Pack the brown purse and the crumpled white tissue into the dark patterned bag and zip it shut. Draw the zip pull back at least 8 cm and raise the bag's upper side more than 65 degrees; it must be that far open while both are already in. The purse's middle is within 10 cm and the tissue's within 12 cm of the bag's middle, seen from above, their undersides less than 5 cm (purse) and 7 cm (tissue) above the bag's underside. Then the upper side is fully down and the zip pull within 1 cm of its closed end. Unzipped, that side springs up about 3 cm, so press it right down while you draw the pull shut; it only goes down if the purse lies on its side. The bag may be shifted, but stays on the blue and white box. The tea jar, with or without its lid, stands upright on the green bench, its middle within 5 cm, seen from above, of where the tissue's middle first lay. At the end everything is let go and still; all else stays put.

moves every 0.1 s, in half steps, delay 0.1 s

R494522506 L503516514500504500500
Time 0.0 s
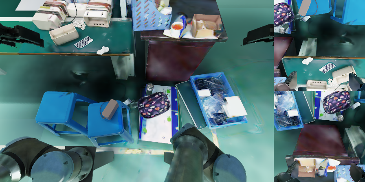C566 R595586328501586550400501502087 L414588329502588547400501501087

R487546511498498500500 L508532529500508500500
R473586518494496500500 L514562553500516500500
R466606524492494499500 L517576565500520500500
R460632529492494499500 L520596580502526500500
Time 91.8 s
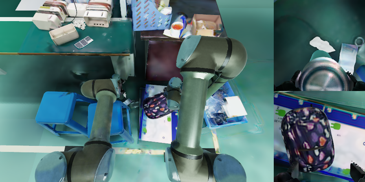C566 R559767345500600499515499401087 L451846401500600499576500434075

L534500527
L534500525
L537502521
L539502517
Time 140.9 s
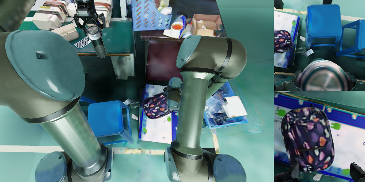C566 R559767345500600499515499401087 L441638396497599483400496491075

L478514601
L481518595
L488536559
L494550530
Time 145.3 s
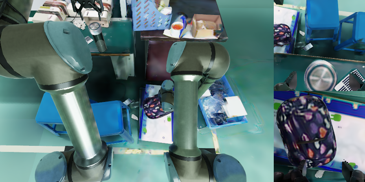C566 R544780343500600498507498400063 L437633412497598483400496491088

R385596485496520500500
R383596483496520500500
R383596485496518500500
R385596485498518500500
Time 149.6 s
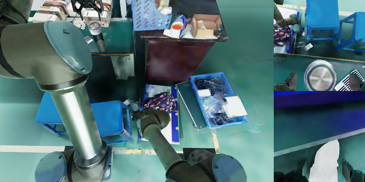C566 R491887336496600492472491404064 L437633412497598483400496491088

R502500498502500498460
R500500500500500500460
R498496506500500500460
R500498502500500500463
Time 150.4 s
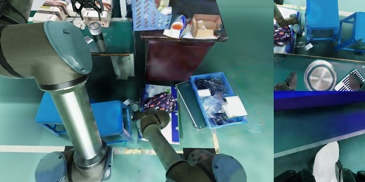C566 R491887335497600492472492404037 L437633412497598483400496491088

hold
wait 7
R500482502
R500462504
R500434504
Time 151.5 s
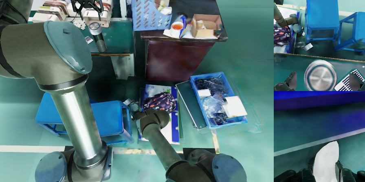C566 R491884336497600492472492404037 L437633412497598483400496491088

R502424504
R504408502
R504402502
R506394498
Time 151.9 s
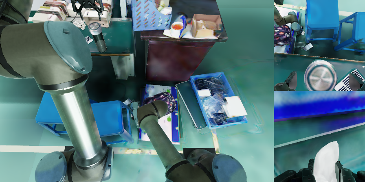C566 R491869336497600492472492404037 L437633412497598483400496491088

R506396498
R519396489
R527400484
R553418460
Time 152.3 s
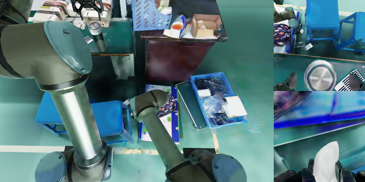C566 R494850334497600492472492404037 L437633412497598483400496491088

R572436445
R592458429
R594468427
R598478425
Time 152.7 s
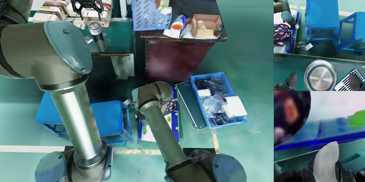C566 R508840323497600492472492404037 L437633412497598483400496491088

R600482427
R605492438
R609502438
R612514450
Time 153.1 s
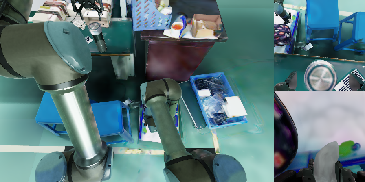C566 R526838312496600493472492404037 L437633412497598483400496491088

R611520458
R611528466
R611532470
R586548476
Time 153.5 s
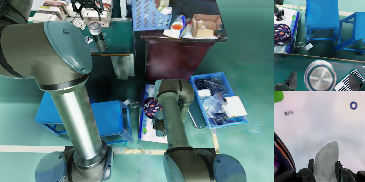C566 R546842306497600493472492404037 L437633412497598483400496491088

R561562483
R527570490
R513568491
R501552492
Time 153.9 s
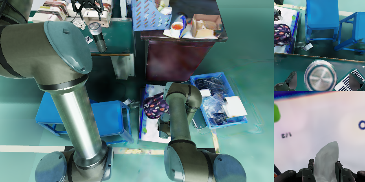C566 R554853304497600493472492404037 L437633412497598483400496491088

R501540492
R498520494
R500510496
R498502494
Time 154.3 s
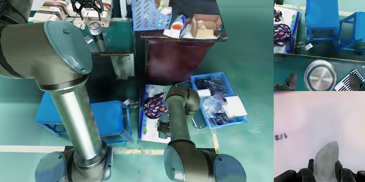C566 R554858304497600493472492404037 L437633412497598483400496491088

R500502494
R500502496
R500502496
R500500496
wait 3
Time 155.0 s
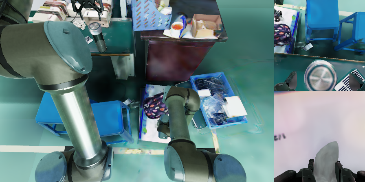C566 R554858304497600492472492404037 L437633412497598483400496491088

hold
R500498500500500500527
R500498500500500500527
R500498500500500500527
R500498502502500500521
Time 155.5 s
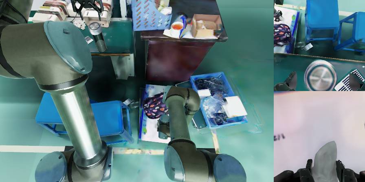C566 R554858303496600492472492404055 L437633412497598483400496491088

R500476502502500500508
R500454500
R502424506
R505410516500498502500
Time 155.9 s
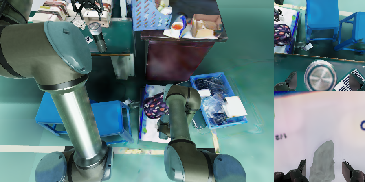C566 R554851303496600493472492404064 L437633412497598483400496491088

R523396546502490502500
R537394569502484504500
R551392592504480504500
R553394596504478506500
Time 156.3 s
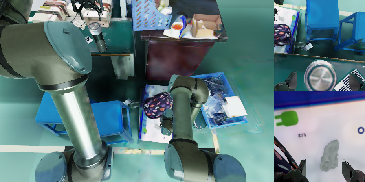C566 R560832313495600493480492402064 L437633412497598483400496491088

R557396598504476504500
R557396600504476504500
R558400605504476504500
R558404607504476506500
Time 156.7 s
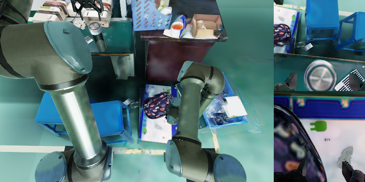C566 R570813331493600495495494400064 L437633412497598483400496491088

R562410609504476506500
R562414611504476506500
R566418617506474506500
R566420617506472506500
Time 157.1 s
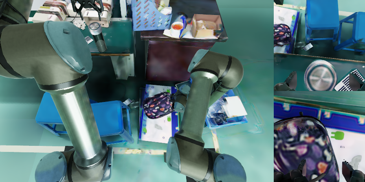C566 R581798351490599495511496401064 L437633412497598483400496491088

R560430607504474506500
R555436598504478504500
R539454573502484502500
R530464554502488502500
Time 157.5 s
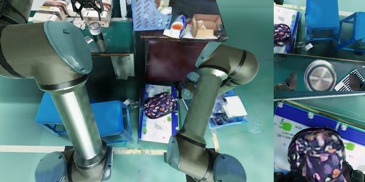C566 R591786369487599496525499403064 L437633412497598483400496491088

R514484525500494502500
R507492513
hold
hold
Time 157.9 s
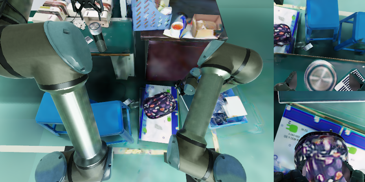C566 R593785372487599495528499404064 L437633412497598483400496491088

hold
R508518505503504510460
R515536509504506522460
R529572514505510542460
R533590518504512554476
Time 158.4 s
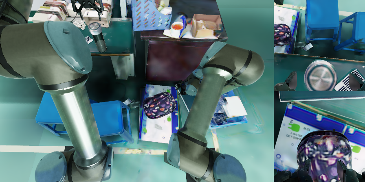C566 R595790374475597498524505403032 L437633412497598483400496491088

R543612521505516565491
R544616523507516569500
R535622519507514565500
R521622514506512557500
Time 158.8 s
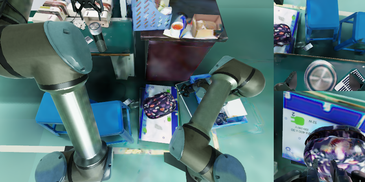C566 R604810378437578506510516402023 L437633412497598483400496491088

R500614502505510540500
R490606497504508532500
R484580493503504520500
R488562493501502516500
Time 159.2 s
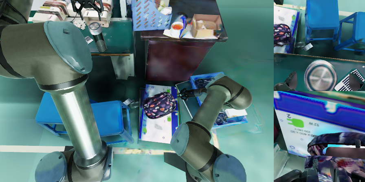C566 R603829379422562512501520402023 L437633412497598483400496491088

R477542490500502506500
R467540490
R453538486
R451542484
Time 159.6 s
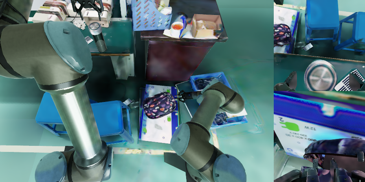C566 R598836378421560513500520402023 L437633412497598483400496491088

R451518484
R453494484498496500500
R455450487496494498500
R462426493494492494500
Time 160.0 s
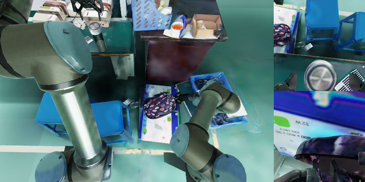C566 R590836375421560511501519402023 L437633412497598483400496491088

R455402489493490491500
R449396486493490491500
R439392485493488491500
R435396483493490491500
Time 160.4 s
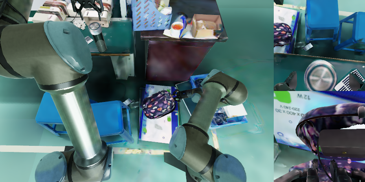C566 R581818373424564503508514401023 L437633412497598483400496491088

R427402481493488491500
R423404480493490491500
R415412480493488491500
R411414477493490491500
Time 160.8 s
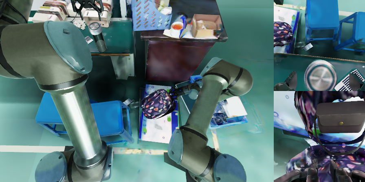C566 R568800369427568495515509402023 L437633412497598483400496491088

R406424475493490491500
R402428473493490491500
R396438472493490491500
R392442470493490491500
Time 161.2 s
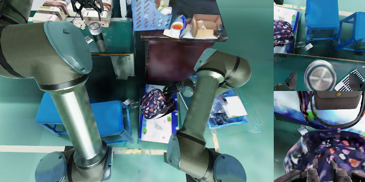C566 R550787364431572487522503403023 L437633412497598483400496491088

R390452472495494492500
R388458472499496492500
R392468472500498494500
R396474472500498494500
